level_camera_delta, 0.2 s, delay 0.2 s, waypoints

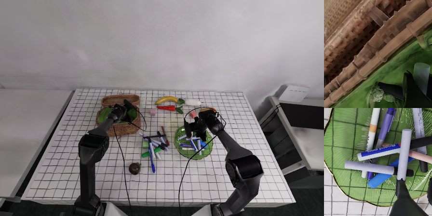R 229 766 434, 5 99 16, -19 -15 97, 29. L -238 844 598, -14 89 43, 78 36 -50, 15. Camera 894, 2 78 63, 100 -3 0

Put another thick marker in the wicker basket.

R500540510500500500501 L500485500500500500515
